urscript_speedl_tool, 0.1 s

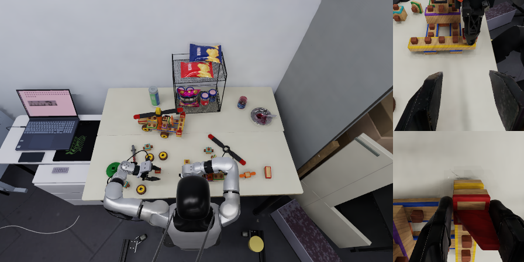R -32 1111 367, -4 100 0, -100 -4 -4, 31. L -174 1032 383, 86 51 2, 1 1 -100, 45. Camera 1169, 1 85 53, 100 -2 0

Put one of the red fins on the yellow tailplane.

speedl(in_tool([0.008, 0.003, 0.020, 0.10, 0.05, -0.05]), a=5) # right
rq_move(255) # right
speedl(in_tool([0.000, 0.000, 0.000, 0.00, 0.00, 0.00]), a=5) # left
rq_move(116) # left
